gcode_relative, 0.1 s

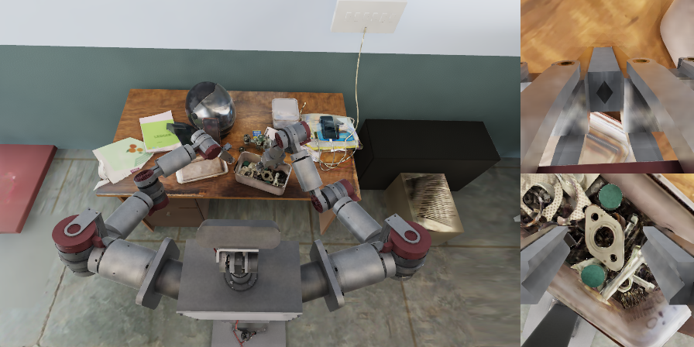R 488 -80 114, 25 9 -96, 34 -94 0, 54. L 591 95 19, 30 -28 -91, -68 -73 1, 0. Camera -179 -34 1234, 50 -1 -87, 1 -100 2

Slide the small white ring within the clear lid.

T1 G91 G1 X0.0 Y0.0 Z0.0 A0.0 B0.0 C0.0 S54.4
T2 G91 G1 X-0.5 Y-4.2 Z0.6 A-1.0 B-0.8 C-0.2 S0.0
